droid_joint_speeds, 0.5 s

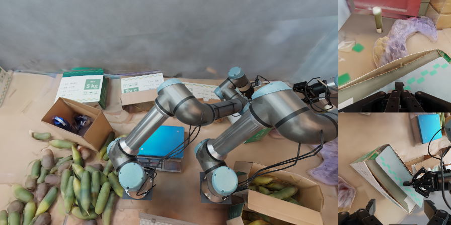R joints 25 -62 69 -72 -65 -48, 463 -633 442, 22 52 -82, 32 76 57, 88. L joints 36 -39 68 -150 -116 -144, 525 -498 296, -9 -63 -77, -99 14 0, 1. Camera -160 30 1272, 51 3 -86, 4 -100 -1

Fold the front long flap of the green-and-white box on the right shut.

[0.00, 0.00, 0.00, 0.00, 0.00, 0.00, 0.00, 0.00, 0.02, -0.01, -0.01, 0.00, 0.00, 1.00]
